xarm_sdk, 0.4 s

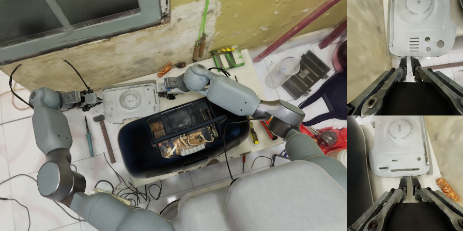R 534 96 34, 21 48 -85, 98 -15 15, 11. L 576 367 34, 13 -51 -85, -97 10 -20, 11. Camera 133 140 1192, 24 -7 -97, -27 -96 0
right.set_servo_cartesian([534.3, 95.8, 33.5, 169.9, -30.0, 86.2])
right.set_gripper_position(95)
left.set_servo_cartesian([575.7, 367.0, 33.6, -166.7, -28.8, -102.2])
left.set_gripper_position(90)

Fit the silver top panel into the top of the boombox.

right.set_servo_cartesian([531.5, 111.5, 43.5, 169.4, -31.7, 87.7])
right.set_gripper_position(90)
left.set_servo_cartesian([577.1, 348.6, 35.1, -166.0, -30.0, -104.2])
